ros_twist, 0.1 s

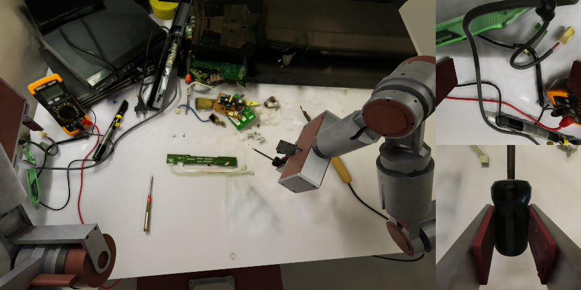R 399 -152 86, 5 8 -100, 84 -55 0, 21. L 467 430 81, -1 0 -100, 100 3 -1, 84. Camera 259 77 624, 34 -12 -93, -7 -99 10

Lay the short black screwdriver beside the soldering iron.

right_twist: {linear: {x: 0.060, y: -0.084, z: -0.019}, angular: {x: 0.00, y: 0.00, z: -1.22}}
right_gripper: {position: 0.000}
left_twist: {linear: {x: 0.000, y: 0.000, z: 0.000}, angular: {x: 0.00, y: 0.00, z: 0.00}}
left_gripper: {position: 0.084}
